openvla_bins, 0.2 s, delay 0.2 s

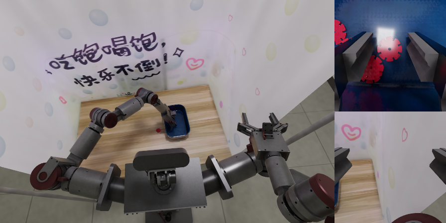R 334 10 676, 17 -59 79, 98 0 -20, 82. L 47 70 1260, 35 39 85, 19 86 -48, 38. Camera 1171, -1 -48 -88

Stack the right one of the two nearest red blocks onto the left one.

128 128 128 128 128 128 254 128 130 130 127 127 127 117
